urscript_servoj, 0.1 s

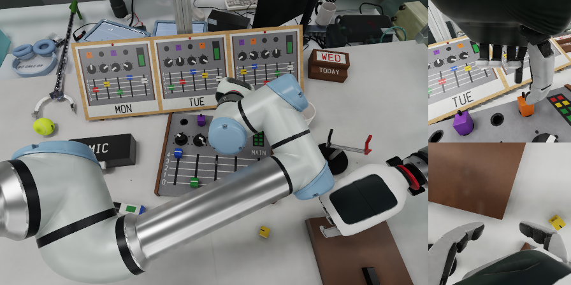R joints 45 -95 141 -200 -143 -147, 208 -320 149, 0 0 -100, -26 97 0, 46, tips 29 101 207, 30 160 208, 11 102 144, -14 105 142, -31 108 141. L joints -22 -177 -51 57 56 99, 596 -139 105, 1 1 -100, 98 -19 1, 46, tips -31 93 213, -34 152 215, -14 98 148, 10 103 143, 26 109 141. Camera 157 -4 779, 46 -5 -89, -12 -99 0
servoj([0.7811, -1.6534, 2.4591, -3.4927, -2.5044, -2.5698]) # right
rq_move(129) # right
set_thumb([0.029, 0.101, 0.207]) # right
set_index([0.030, 0.160, 0.208]) # right
set_middle([0.011, 0.102, 0.144]) # right
set_ring([-0.014, 0.105, 0.142]) # right
set_little([-0.031, 0.108, 0.141]) # right
servoj([-0.3872, -3.0915, -0.8838, 1.0027, 0.9767, 1.7295]) # left
rq_move(131) # left
set_thumb([-0.031, 0.093, 0.213]) # left
set_index([-0.034, 0.152, 0.215]) # left
set_middle([-0.014, 0.098, 0.148]) # left
set_ring([0.010, 0.103, 0.143]) # left
set_little([0.026, 0.109, 0.141]) # left

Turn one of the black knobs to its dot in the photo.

rq_move(111) # right
servoj([-0.3884, -3.0930, -0.8890, 1.0075, 0.9794, 1.7298]) # left
rq_move(112) # left
set_thumb([-0.031, 0.094, 0.213]) # left
set_index([-0.034, 0.151, 0.215]) # left
